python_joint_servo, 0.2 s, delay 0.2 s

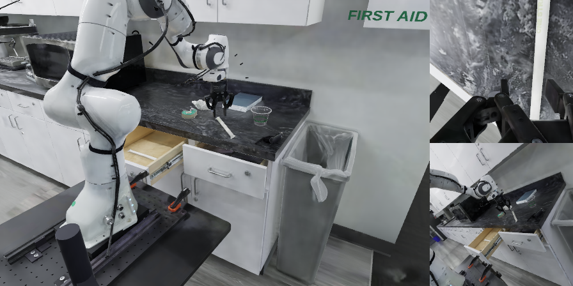R joints 13 27 -12 -108 4 134 130, 635 15 78, 0 -2 -100, 74 -67 1, 44. Camera -385 -612 553, 75 48 -46, 54 -84 0
arm.servo_j([0.227, 0.475, -0.215, -1.878, 0.078, 2.334, 2.269])
arm.gripper.move(0.044)

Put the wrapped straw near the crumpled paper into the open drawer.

arm.servo_j([0.171, 0.592, -0.193, -1.751, 0.122, 2.317, 2.195])
